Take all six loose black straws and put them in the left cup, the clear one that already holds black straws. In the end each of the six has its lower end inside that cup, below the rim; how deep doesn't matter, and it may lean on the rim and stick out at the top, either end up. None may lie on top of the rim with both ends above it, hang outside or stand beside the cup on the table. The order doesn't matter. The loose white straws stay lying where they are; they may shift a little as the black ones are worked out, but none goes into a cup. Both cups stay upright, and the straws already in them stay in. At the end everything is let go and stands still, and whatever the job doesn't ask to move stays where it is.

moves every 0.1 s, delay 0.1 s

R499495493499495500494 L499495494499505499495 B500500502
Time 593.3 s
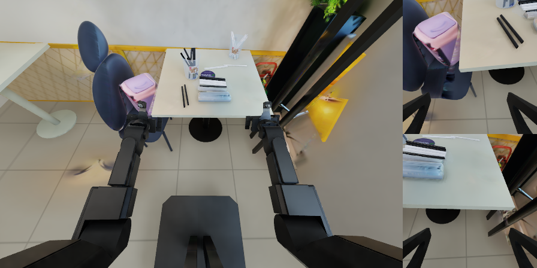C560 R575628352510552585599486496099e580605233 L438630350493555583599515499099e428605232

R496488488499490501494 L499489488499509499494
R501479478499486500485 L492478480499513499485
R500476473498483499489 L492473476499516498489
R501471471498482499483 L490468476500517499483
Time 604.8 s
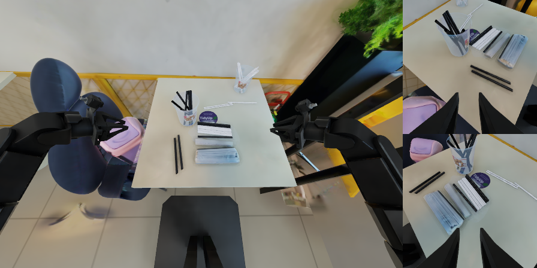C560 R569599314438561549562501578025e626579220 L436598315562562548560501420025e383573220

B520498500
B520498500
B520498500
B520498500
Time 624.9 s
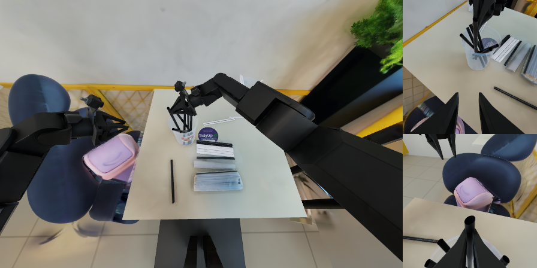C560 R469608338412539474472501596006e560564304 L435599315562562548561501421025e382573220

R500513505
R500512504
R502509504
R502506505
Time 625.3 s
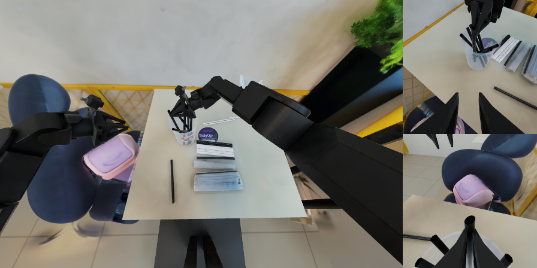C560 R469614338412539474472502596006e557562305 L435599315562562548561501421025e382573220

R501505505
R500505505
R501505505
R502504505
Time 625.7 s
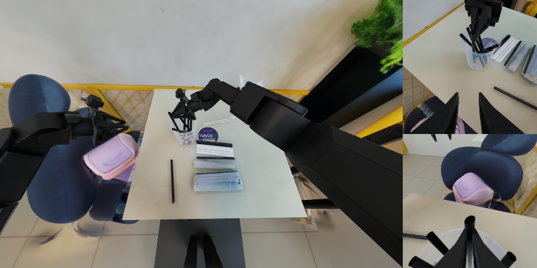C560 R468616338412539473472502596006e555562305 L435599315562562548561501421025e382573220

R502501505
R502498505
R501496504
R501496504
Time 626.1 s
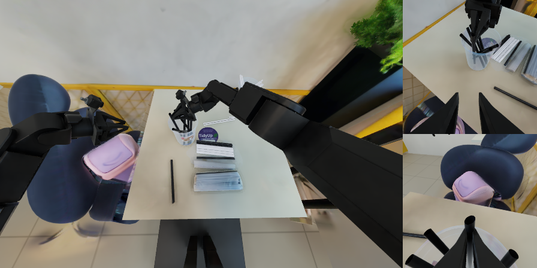C560 R469617339412540474472502596006e554561305 L435599315562562548561501421025e382573220

R500496503
R500499502
hold
hold
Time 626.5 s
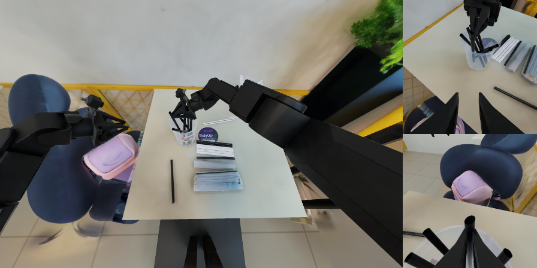C560 R469616339412541474472501596006e554560306 L435599315562562548561501421025e382573220

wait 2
R500500500500500500521
R500500500500500500521
R500500500500500500516
hold
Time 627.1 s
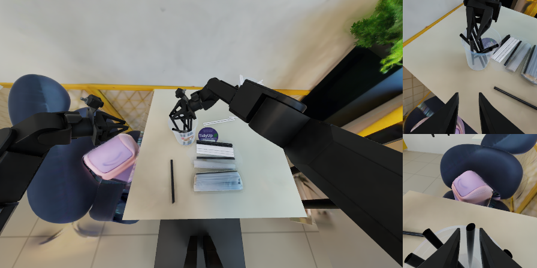C560 R469616339412541474472501596025e554560306 L435599315562562548561501421025e382573220

hold
hold
hold
R505489501
R510479503
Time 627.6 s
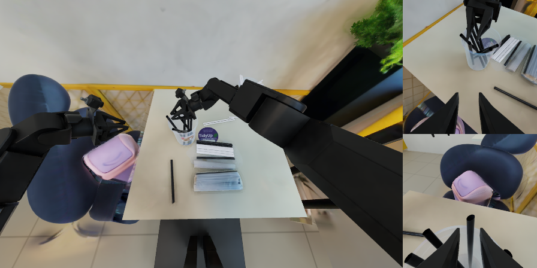C560 R469617339414544473471502596025e557561305 L435599315562562548561501421025e382573220

R519466497502502499500
R532468492503504493500
R532479477503503493500
R526497466503502489500
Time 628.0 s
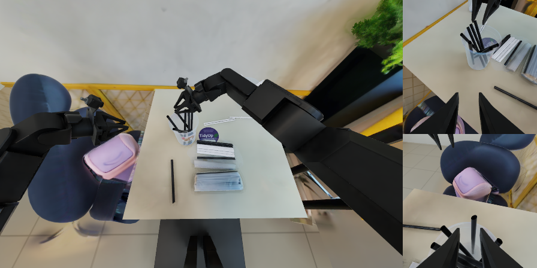C560 R478606337418553478476502597025e570566302 L435600315562562548561501421025e382574220

R517500467503500491500e533513483
R519498469503500491500e533505487
R524501467503502486500
R521501468503501489500
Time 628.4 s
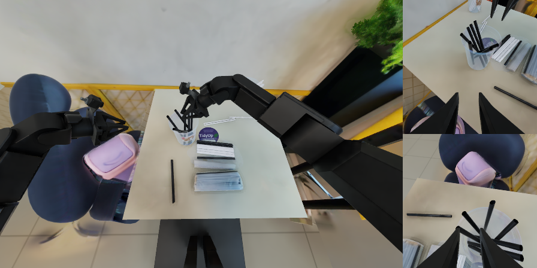C560 R486604327429569486482502598025e583571296 L435600315562562548561501421025e382574220

R520503464502500490500
R521503464502501487500
R520502468502500490500
R520506468501501489500
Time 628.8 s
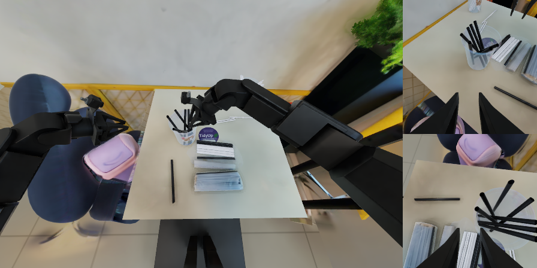C560 R494603318441580491486501599025e592570291 L435599315562562548561501421025e382573220

R523510466501503485500
R517508469501500491500
R516514471501500490500
R520522473501503485500
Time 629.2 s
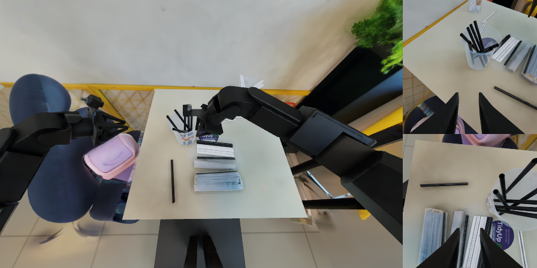C560 R500606311454589496491500600025e596570289 L435599315562562548561501421025e382573220

R515519475500501490500e510494499
R510525480499501492500e506493502
R514532491502502487500
R512534492502502488500
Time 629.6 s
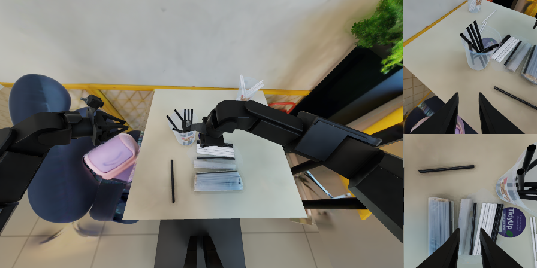C560 R504615305469595499494499600025e596570289 L435599315562562548561501421025e382573220

R506538493499502491500
R502544494497502492500e488505503
R500546497497502493500e484504506
R503530499499500494500
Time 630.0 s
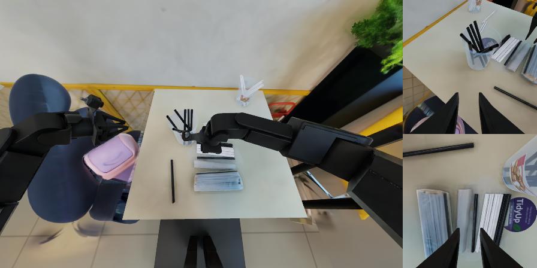C560 R506631303480598499496501600025e592572290 L435599315562562548561501421025e382573220

R502526505500502494500
R500533505500502494500
R498542503499502493500
R501531499499502494500
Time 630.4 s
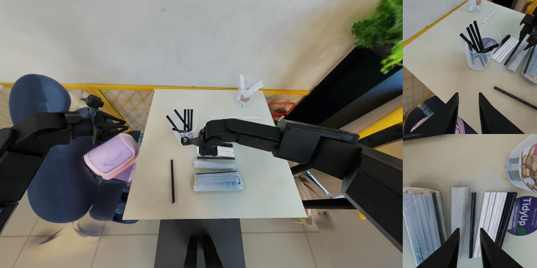C560 R505641307487599502498498600025e587573291 L435599315562562548561501421025e382573220

R502531496497502494500e486506502
R500530499498502495500e484505503
R500530503499502494500
R499522506500502495500
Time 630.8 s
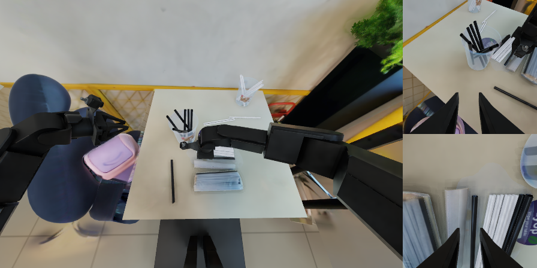C560 R505649307492600500500500600025e581575292 L435599315562562548561501421025e382573220

R501520503499501496500
R501517500499501497500
R502512499
R501511497
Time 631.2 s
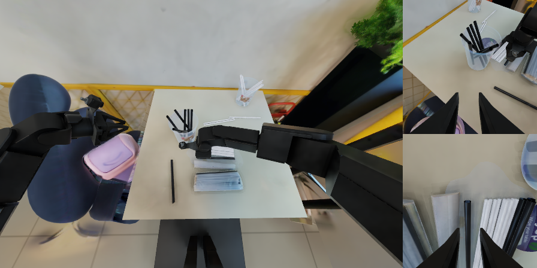C560 R505654309496600500501500600025e577576293 L435599315562562548561501421025e382573220

R501512496
R501513494
R501514493
R501514492
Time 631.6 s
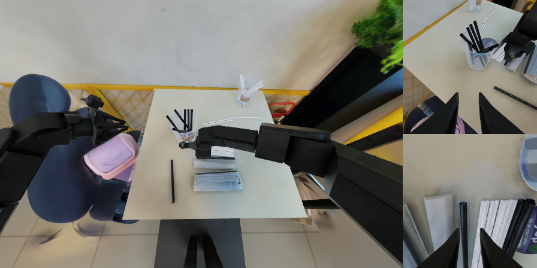C560 R505656310496600501502499600025e576576293 L435599315562562548561501421025e382573220

R501513491
R502510492
R501508492
R500507492
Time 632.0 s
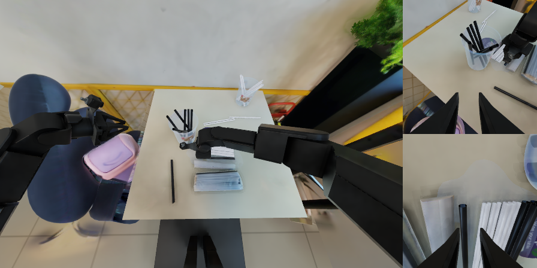C560 R505658310496600501502499600025e576577293 L435599315562562548561501421025e382573220

R500506492
R500506492
R501505493
R501503497
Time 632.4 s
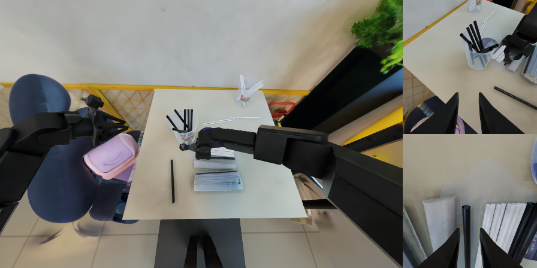C560 R505659308497600500502500600025e575577292 L435599315562562548561501421025e382573220

hold
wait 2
R500503499500500500494
R500505499500500500494
R500508498
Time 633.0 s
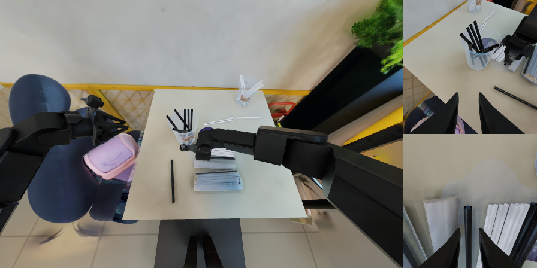C560 R505660309497600500502500600019e575578292 L435599315562562548561501421025e382573220

R500509499
R500508499
R500508499
R500508499
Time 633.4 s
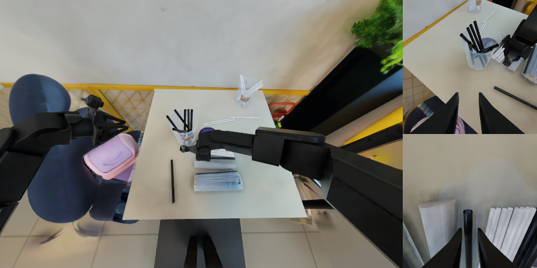C560 R505663308496600500502500600019e574578292 L435599315562562548561501421025e382573220

R500507499
R501505499
R500502499
hold
